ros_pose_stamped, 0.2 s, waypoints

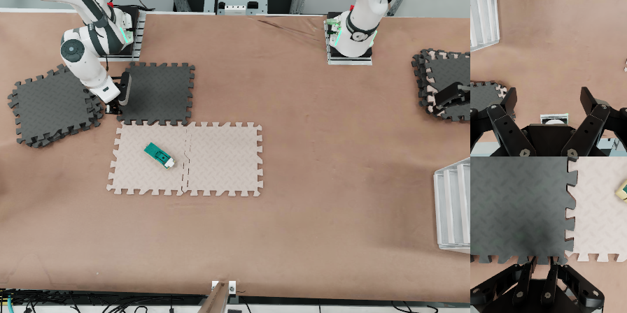R 321 -447 18, 0 0 -100, 100 -1 0, 35. L 549 547 442, -3 -1 -100, -4 -100 1, 88. Camera 872 45 1041, -32 -2 -95, -2 100 -1
right_pose: {position: {x: 0.3207, y: -0.4469, z: 0.0177}, orientation: {x: -0.711, y: -0.703, z: 0.000, w: 0.000}}
right_gripper: {position: 0.0348}
left_pose: {position: {x: 0.5493, y: 0.5467, z: 0.4421}, orientation: {x: 1.000, y: -0.021, z: -0.014, w: 0.004}}
left_gripper: {position: 0.0876}

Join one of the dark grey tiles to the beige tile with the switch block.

right_pose: {position: {x: 0.3206, y: -0.4392, z: 0.0147}, orientation: {x: -0.711, y: -0.703, z: 0.001, w: 0.002}}
